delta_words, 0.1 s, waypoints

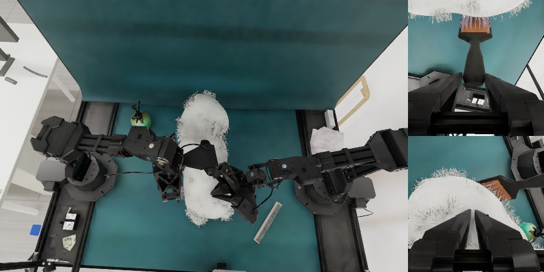R 44 733 155, -71 68 -15, -65 -56 52, 0. L -89 667 186, -8 100 1, 19 3 -98, 22. Camera 1010, 2 90 43, 100 -2 0

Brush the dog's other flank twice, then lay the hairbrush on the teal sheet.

R right 3 down 11 tipaway 1 tipright 1 L right 10 near 90 cw 1 tipleft 1 close 22
